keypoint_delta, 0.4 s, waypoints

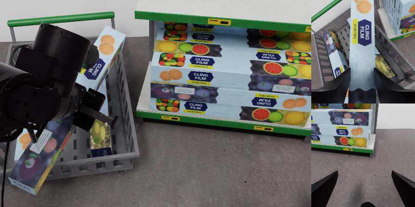R 307 506 314, -4 26 96, 100 1 4, 92. L -138 417 437, 0 68 74, 90 32 -29, 37. Camera 617, 0 70 71, 100 0 0

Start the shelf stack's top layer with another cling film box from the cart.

L538500456497457532571472517
